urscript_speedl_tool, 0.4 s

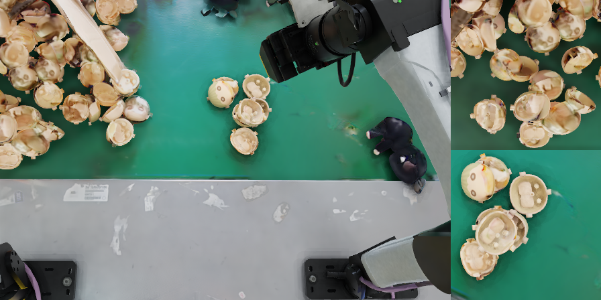R 143 603 330, -17 93 32, 88 0 47, 75. L -358 548 280, -1 88 47, 100 0 2, 94. Camera 849, 6 96 28, 100 -6 0

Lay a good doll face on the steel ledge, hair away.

speedl(in_tool([0.015, -0.025, 0.016, 0.02, -0.01, -0.05]), a=5) # right
rq_move(53) # right
speedl(in_tool([0.000, 0.000, 0.000, 0.00, 0.00, 0.00]), a=5) # left
rq_move(0) # left
